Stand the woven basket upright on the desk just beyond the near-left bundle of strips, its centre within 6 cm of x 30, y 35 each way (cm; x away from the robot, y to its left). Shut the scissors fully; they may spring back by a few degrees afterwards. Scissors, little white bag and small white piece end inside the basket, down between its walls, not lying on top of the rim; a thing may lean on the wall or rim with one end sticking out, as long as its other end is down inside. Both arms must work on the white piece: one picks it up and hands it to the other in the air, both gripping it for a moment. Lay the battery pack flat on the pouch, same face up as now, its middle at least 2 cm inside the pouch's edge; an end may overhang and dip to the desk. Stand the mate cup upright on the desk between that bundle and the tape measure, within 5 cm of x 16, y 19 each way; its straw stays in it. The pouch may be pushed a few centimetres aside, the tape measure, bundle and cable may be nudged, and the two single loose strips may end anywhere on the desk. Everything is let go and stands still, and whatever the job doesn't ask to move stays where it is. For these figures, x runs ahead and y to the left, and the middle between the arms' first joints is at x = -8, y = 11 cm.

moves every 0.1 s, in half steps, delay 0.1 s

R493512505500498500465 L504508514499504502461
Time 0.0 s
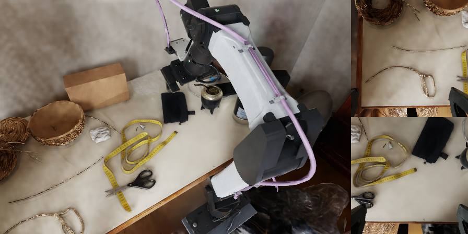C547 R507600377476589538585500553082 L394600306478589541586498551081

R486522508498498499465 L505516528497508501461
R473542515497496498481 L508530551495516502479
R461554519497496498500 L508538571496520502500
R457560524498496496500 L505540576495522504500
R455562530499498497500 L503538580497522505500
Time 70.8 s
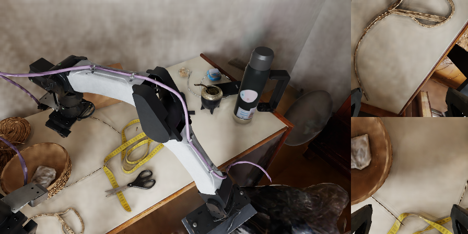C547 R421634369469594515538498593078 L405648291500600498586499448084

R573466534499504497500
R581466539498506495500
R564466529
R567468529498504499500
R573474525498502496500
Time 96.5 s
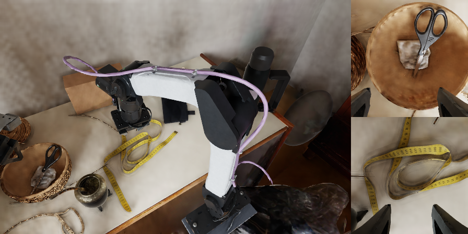C547 R468640368486597517591506542040 L382636338507597525596500474066

R577512567504540500500 L497526489489494499500
R577512567503540502500 L497526489489494499500
R573512562503538502500 L497526489489494499500
R574512560503540502500 L497526489489494499500
R574512560501540503500 L497524489489496499500
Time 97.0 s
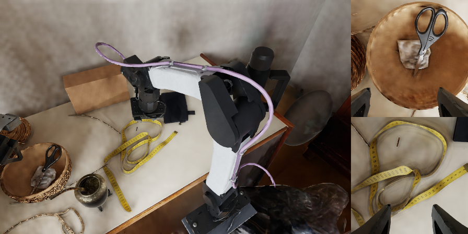C547 R480642383486596525598510518040 L382637337506597524597500475066

R571512557501540503500 L498522492492498498500
R572516559500540504500 L501512494
R570522558498540503500 L501506494
R568526555496538502500 L500504496
R570532556494540503500 L502502497
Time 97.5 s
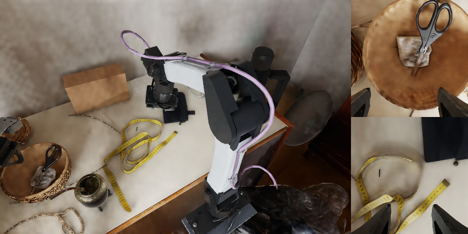C547 R490641395487594532599515497040 L382639337507597522597499475066

R569530560495540504500 L502502497
R566524558497540505500 L500502496
R565518564499540506500 L500502496
R564516569500542509500 L502502497
R562516565498540508500 L502504497
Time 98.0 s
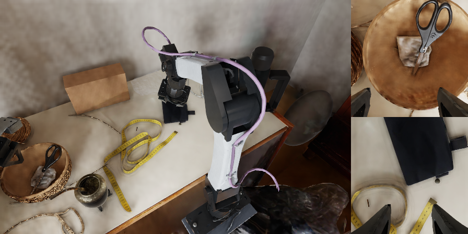C547 R500645407489593535595520475040 L382639337507597522597499475066

R566520565498542508500 L502502497
R567520564498542508500 L500502496
R565520560499540506500 L500502496
R568520562498542508500 L502502497
R570520563498542508500 L502502497
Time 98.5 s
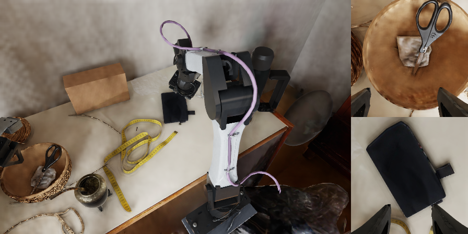C547 R510647420492591540585527455040 L382639337507597522597499475066

R568520559496540507500 L502502497
R571524561496542507500 L500502496
R572526559496544507500 L500502496
R571526554496542507500 L502502497
R574524556498542508500 L502502497
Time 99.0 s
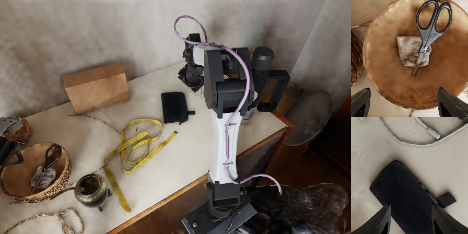C547 R519648433496590544571534438040 L382639337507597522597499476066

R577522560498544508500 L502502497
R576520561498542508500 L502502497
R578524561496544507500 L502502497
R581528555493546508500 L502502497
R577532546492544507500
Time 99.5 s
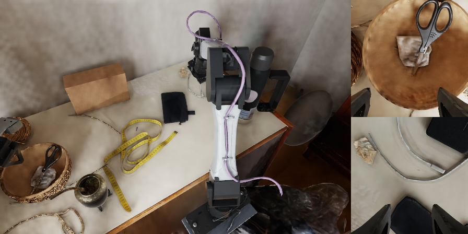C547 R528647449499587550552543426040 L382639337507597521597498476066

R582538542490544506500
R583542540490544506500
R580542534488542505500
R572554523487536502500
R561562509484528500500
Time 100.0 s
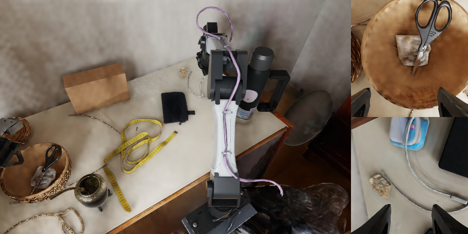C547 R537648463503585553533549420040 L382639336507598521597498476066

R552566502482522499500
R549562495483518497500
R546558492484516496500
R545554489486514497500
R543550490487512495500
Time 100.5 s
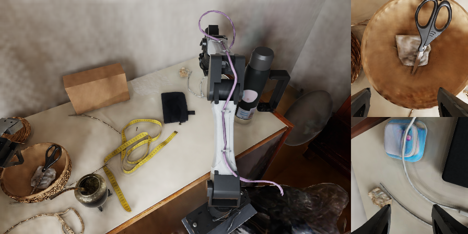C547 R539654466504586552528549417040 L382639336507598521597498476066

R541548484487510495500
R540546482485510494500
R541546477485510494500
R538550473484510496500
R538550473484510496500
R538550473484510496500
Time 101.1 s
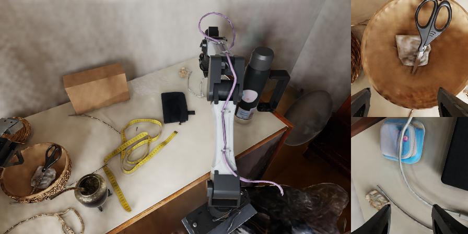C547 R539656466505586550527547416040 L382639336507598521597498476066

R539544476485510494500
R541540477485510494500
R535538479487508495500
R528538479487508495500
R524536479487506495500
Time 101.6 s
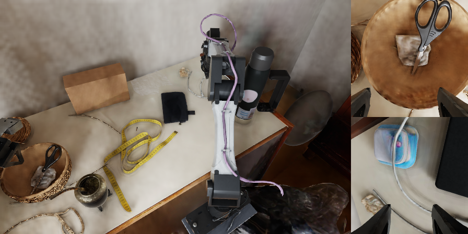C547 R542657465506587549526546415040 L382639336507598521597498476066

R523536481486506497500
R521536480488506498500
R521536480488506498500
R523532481489506496500
R522530482489506496500
R522530482489506496500
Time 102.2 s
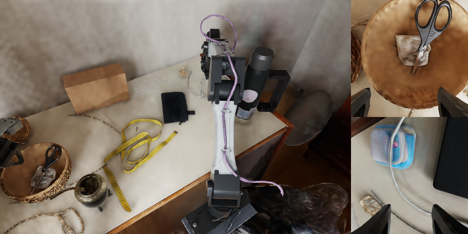C547 R542658465506587549526546415040 L382639336507598521597498476066

R522530482489506496500
R522530482489506496500
R522530482489504496500
R519528483490504497500
R515520486492504498500
R510512490494502499500
R508510491
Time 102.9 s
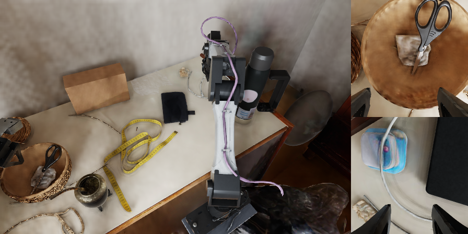C547 R543660464508588546525543413040 L382639336507598521597498476066

R507510492
R507510492
R507510492
R508508493
R507508495
R506508494
R507508495
R507506495
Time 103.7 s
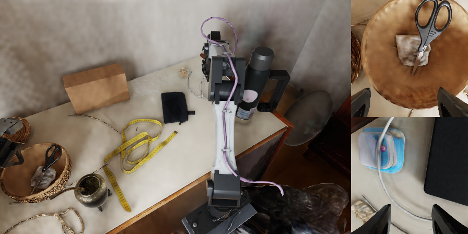C547 R543661463508589545525542413040 L382639336507598521597498476066

R507506495
R507506495
R507506495
R507506495
R507506495
R506506497
R505506496
R502504497
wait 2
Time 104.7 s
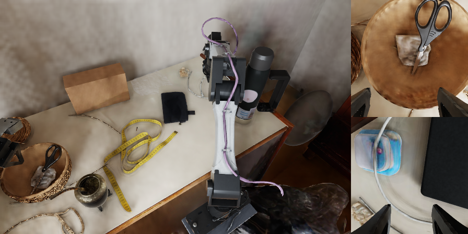C547 R544662463508589544525541412040 L382639336507598521597498476066

R502504504501500498460
R502510508501500498460
R504518518501500498483
R504524530
R505524535504498498500
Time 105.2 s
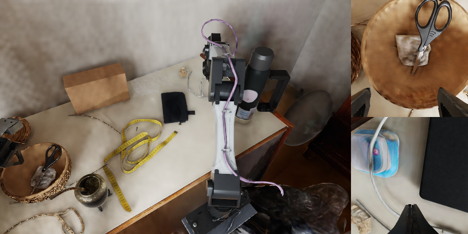C547 R545665465509589544525541412000 L382639336507598521597498476066

R506522531
R506522522
R506524522
R505526516
R504524514
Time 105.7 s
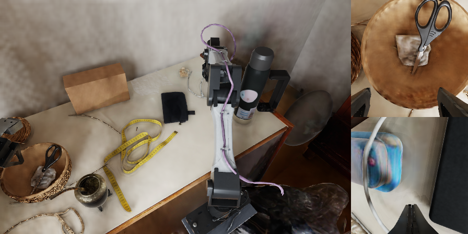C547 R545673469509589544524541412000 L382639336507598521597498476066

R502518505500494496500
R502508504500492491500
R502498492496490486500
R500500479492488482500
R498500467487484479500
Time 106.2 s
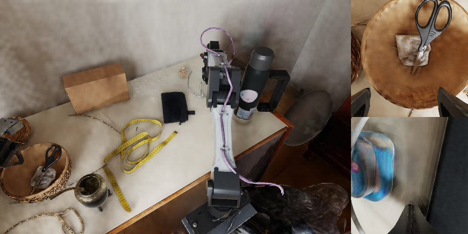C547 R546675469511589544528539412000 L382639336507598521597498476066

R501500454482484476500
R500500447477484476500
R498500443473482475500
R495492440473482478500
R494484434472484480500
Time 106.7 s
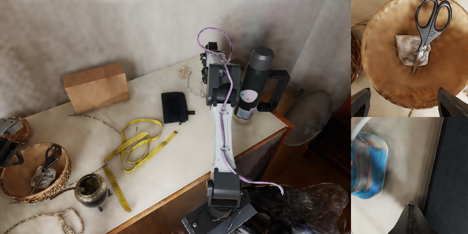C547 R548675465519590540539530413000 L382639336507598521597498476066

R486458432475486483500
R478430437481490489500
R472404445488492493500
R468380454497496494500
R488380464500502484500
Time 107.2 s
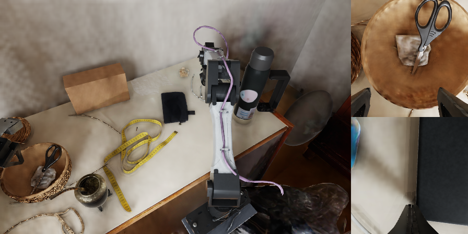C547 R546669454523593528544516411000 L382639336507598521597498476066

R505394466500510475500
R526422466495518468500
R538438466494524462500
R540458482498520467500
R538492489498514476500
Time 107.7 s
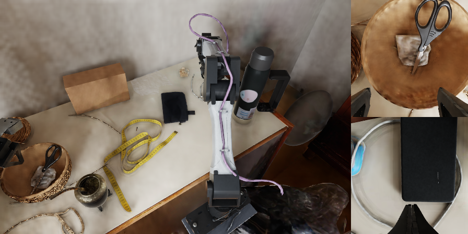C547 R550657450541588524538508408000 L382639336507598521597498476066

R524510491497508485500
R520522497496504491500
R516526500497502494500
R516528504
R515524506
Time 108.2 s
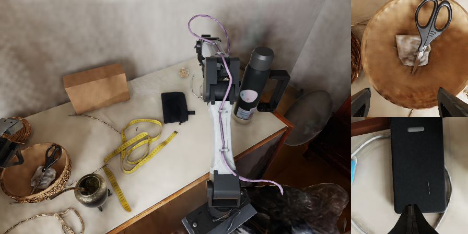C547 R553661449546586521535504407000 L382639336507598521597498476066

R516518504
R514518503
R512518502
R512522502
R511520501
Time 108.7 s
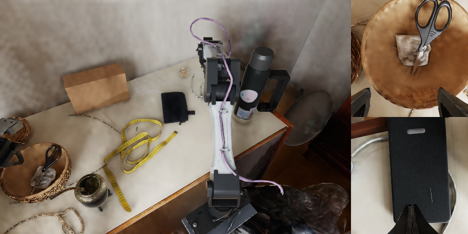C547 R555663450546586521535505406000 L382639336507598521597498476066

R508516502
R504510500
R504506500
hold
hold
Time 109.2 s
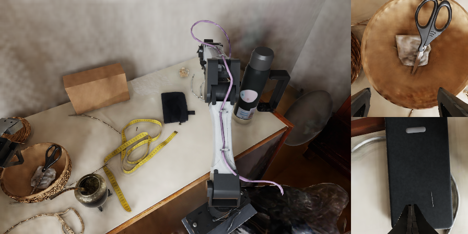C547 R556665450546586521535504406000 L382639336507598521597498476066

hold
hold
hold
hold
hold
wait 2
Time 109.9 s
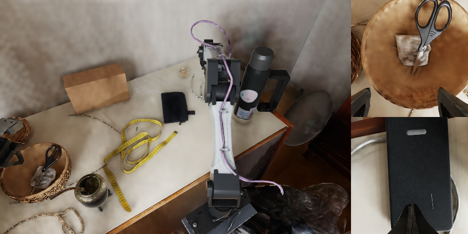C547 R556665450547586521536503407000 L382639336507598521597498476066

hold
R508506498498498503500
R526512494494492510500
R534516492492490514500
R524512495494492515500
R503504502498492512500
